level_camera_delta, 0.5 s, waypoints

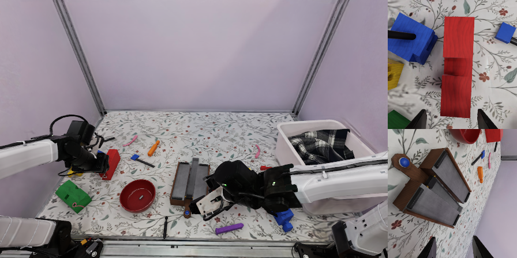R 46 516 337, -50 64 59, -42 -77 48, 43. L -370 570 449, -2 91 42, 100 2 1, 58. Camera 649, 0 64 77, 100 1 0

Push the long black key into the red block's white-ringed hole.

R500500500500500500501 L505493522510505498499
